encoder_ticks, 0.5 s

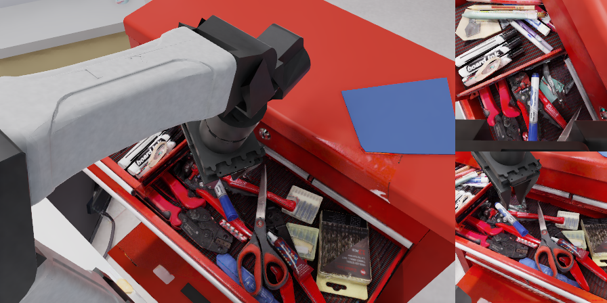R joints -1 81 61 -62 -22 -64, 247 23 98, 15 37 -92, 91 -42 -2, 30. Camera 9 -192 605, 44 39 -81, 66 -75 0
2040,2968,2748,1343,1801,1320,30

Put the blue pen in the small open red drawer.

2076,2998,2694,1452,1815,1375,30
